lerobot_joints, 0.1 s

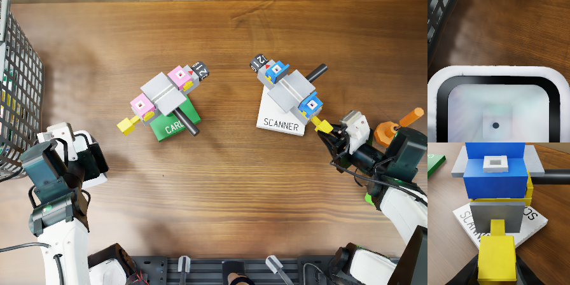R joints -20 78 22 14 -52 -35, 313 -224 100, 70 58 -42, 64 -77 0, 24. L joints 25 53 27 -20 5 4, 260 355 118, 68 21 -71, 30 -95 0, 87. Camera 30 32 906, 30 1 -95, 0 -100 -1
{"right_j1.pos": -20.3, "right_j2.pos": 78.1, "right_j3.pos": 21.8, "right_j4.pos": 14.3, "right_j5.pos": -51.7, "right_j6.pos": -35.4, "right_grip.pos": 23, "left_j1.pos": 25.1, "left_j2.pos": 53.1, "left_j3.pos": 27.1, "left_j4.pos": -19.9, "left_j5.pos": 5.3, "left_j6.pos": 4.5, "left_grip.pos": 84}

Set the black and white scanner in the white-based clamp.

{"right_j1.pos": -18.8, "right_j2.pos": 82.2, "right_j3.pos": 22.9, "right_j4.pos": 17.8, "right_j5.pos": -52.0, "right_j6.pos": -35.3, "right_grip.pos": 20, "left_j1.pos": 25.1, "left_j2.pos": 53.1, "left_j3.pos": 27.2, "left_j4.pos": -19.9, "left_j5.pos": 5.3, "left_j6.pos": 4.5, "left_grip.pos": 68}
